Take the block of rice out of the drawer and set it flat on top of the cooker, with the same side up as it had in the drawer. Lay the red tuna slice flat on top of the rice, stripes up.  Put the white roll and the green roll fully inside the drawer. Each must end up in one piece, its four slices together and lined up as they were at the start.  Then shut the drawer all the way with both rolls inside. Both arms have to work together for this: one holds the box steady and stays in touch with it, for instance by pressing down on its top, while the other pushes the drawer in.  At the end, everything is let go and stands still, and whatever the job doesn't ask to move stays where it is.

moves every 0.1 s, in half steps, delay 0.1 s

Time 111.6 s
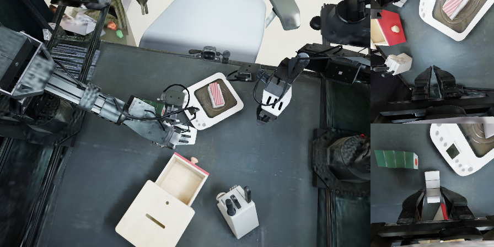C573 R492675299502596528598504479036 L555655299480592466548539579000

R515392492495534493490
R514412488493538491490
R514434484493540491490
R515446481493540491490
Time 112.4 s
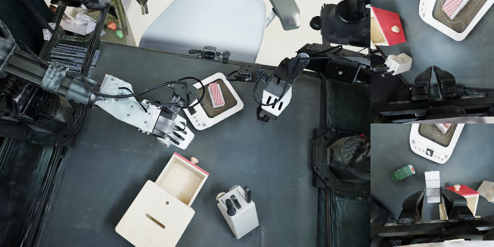C573 R494656295515597519577501436036 L555655299480592466548539579000

R509470476493542493490
R507472479493542493490
R507474481493540495490
R509474478493540495490
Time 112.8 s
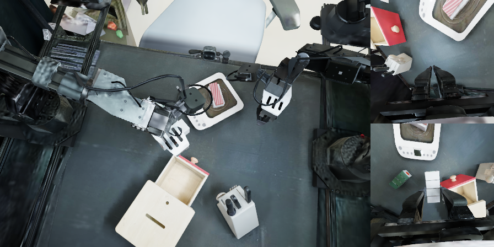C573 R495653291520597510556497417036 L555655299480592466548539579000

R509474478495540495490
R512472474493542493490
R514470472493542491490
R516470469493540491490
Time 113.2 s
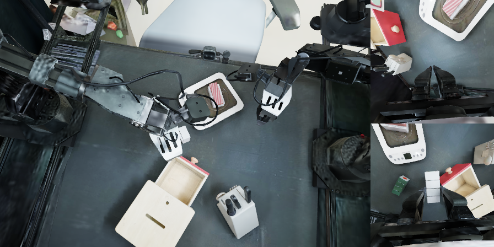C573 R494652287520598502532496405036 L555655299480592466548539579000

R517468465493540491490
R519468463491542491490
R520470459491542491490
R520474457491540491490
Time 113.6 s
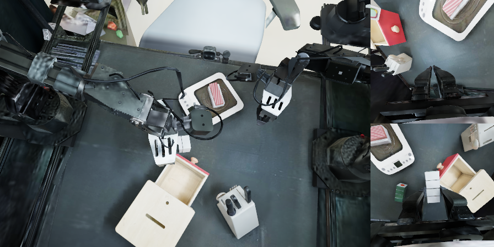C573 R495650282521598493505492400036 L555655299480592466548539579000

R521482452493540493490
R520488446493542495490
R519490436493542495490
R518490431493540495490
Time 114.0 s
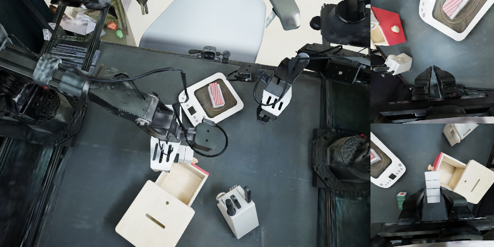C573 R497649276519597485480489403036 L555655299480592466548539579000

R514490443493528497490
R515490449493524495490
R514490457495522495490
R514490457495520495490
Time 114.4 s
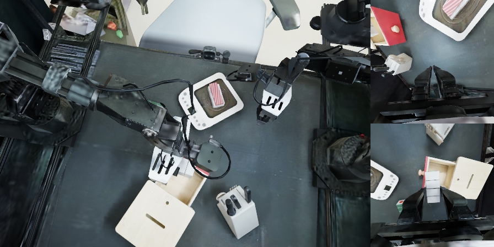C573 R498649268516597480462487408036 L555655299480592466548539579000

R512488460495518497490
R511486466495514497490
R509486468495512497490
R509488468495512495490
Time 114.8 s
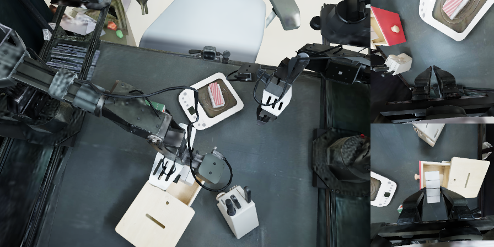C573 R499649265514596477454486412036 L555655299480592466548539579000

R509488466495514495490
R509488466495514495490
R510486472495508495490
R507486479495504497490
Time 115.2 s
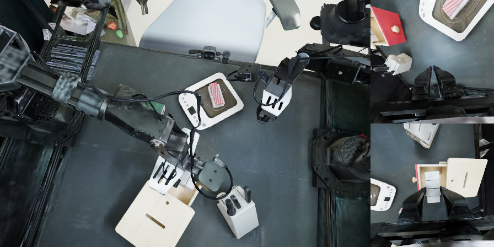C573 R499650262513596476448486416036 L555655299480592466548539579000

R507484483
R508486485
R508484485497502494490
R506486485
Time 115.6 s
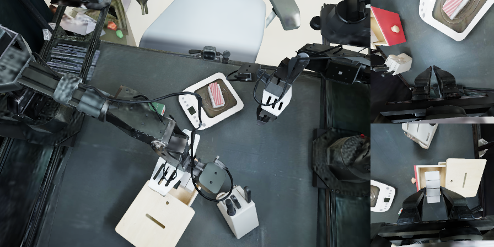C573 R499650261513596475447485416036 L555655299480592466548539579000

R506488487
R503492491
R503494495
R502496500
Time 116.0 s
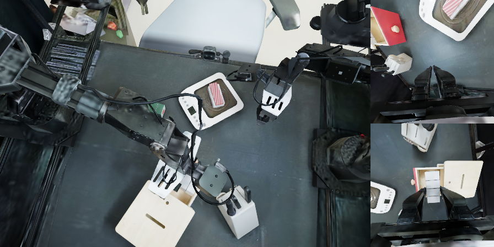C573 R500649259514596474447485417036 L555655299480592466548539579000

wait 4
R500510502492500503490
R501524504487502508490
R499544504484500513490
R495562509481498519490
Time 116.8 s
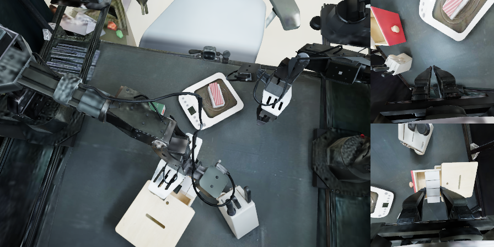C573 R500649258513594468444480419036 L555655299480592466548539579000

R488570504481496521490
R486570500481496521490
R486560500488496516490
R479564495496498513490
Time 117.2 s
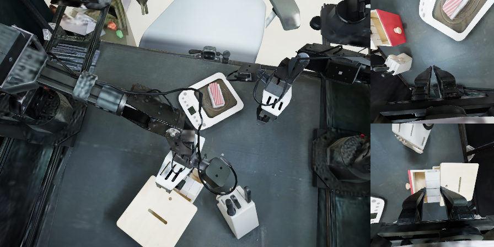C573 R501655258507590457447467422036 L555655299480592466548539579000

R476566491500500512490
R474566490500500512490
R474556490500500512490
R481538493501500508490
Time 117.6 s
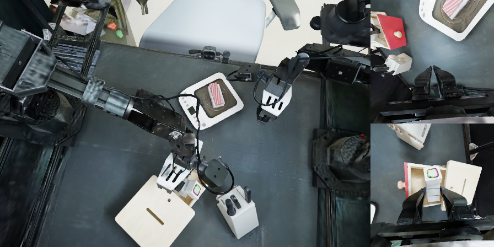C573 R499662256505589455448464423036 L555655299480592466548539579000

R483534496501500506490
R483530496
R481530495501502506490
R481532495501502506490
